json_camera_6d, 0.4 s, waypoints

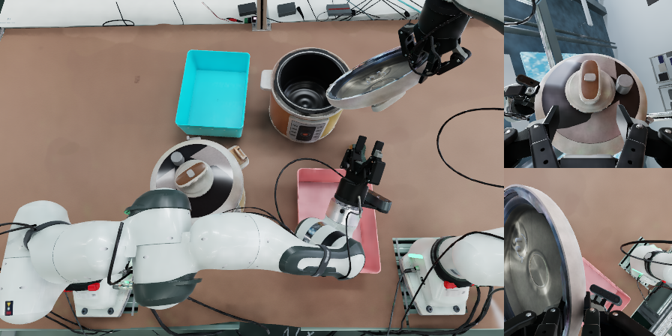R 347 -195 629, 15 47 87, 62 63 -46, 21. L 306 -70 779, 27 -94 -21, -27 -29 92, 68. Camera 1047, -2 -33 -94
{"right": {"position": [0.347, -0.195, 0.629], "rotation": [0.766, -0.612, 0.199, 0.625, 0.633, -0.457], "gripper": 0.021}, "left": {"position": [0.306, -0.070, 0.779], "rotation": [0.924, 0.197, 0.329, -0.266, -0.286, 0.920], "gripper": 0.068}}

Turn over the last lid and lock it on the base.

{"right": {"position": [0.348, -0.194, 0.628], "rotation": [0.764, -0.614, 0.198, 0.627, 0.634, -0.453], "gripper": 0.000}, "left": {"position": [0.340, -0.171, 0.762], "rotation": [0.918, 0.222, 0.328, -0.248, -0.322, 0.914], "gripper": 0.069}}
